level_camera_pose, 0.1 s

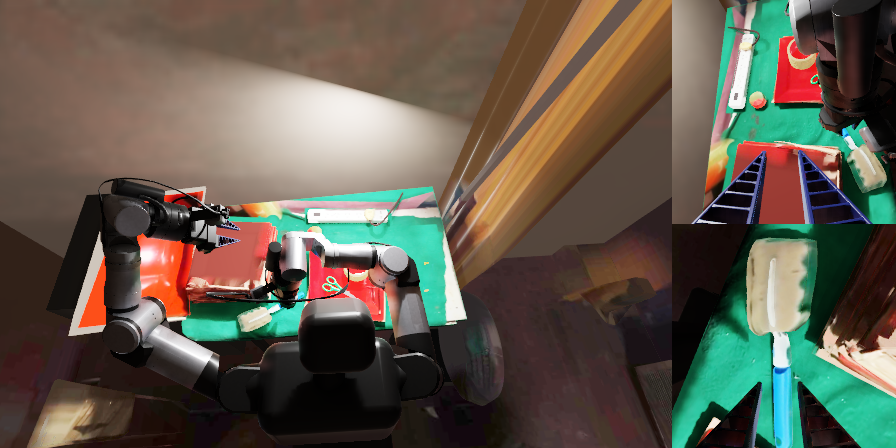R -197 1107 338, -32 93 -19, -47 2 88, 33. L -280 833 439, 66 72 20, 9 20 -98, 30. Camera 1159, -1 87 49, 100 1 0
R451777334468593481453502588033 L430708360566572520509520402030

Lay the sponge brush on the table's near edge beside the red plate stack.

R451769335468593481453502588034 L430708360566572520509520402031
